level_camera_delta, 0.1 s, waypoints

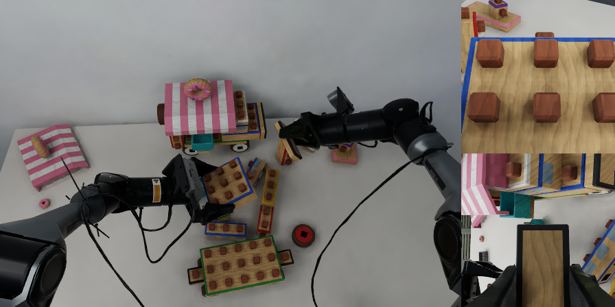R 128 609 436, -79 56 26, 60 80 10, 31. L -19 662 334, 90 37 22, 29 -14 -95, 95. Camera 800, 0 84 54, 100 0 0

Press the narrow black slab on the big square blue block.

R463486462496495522469 L500499500501500500459
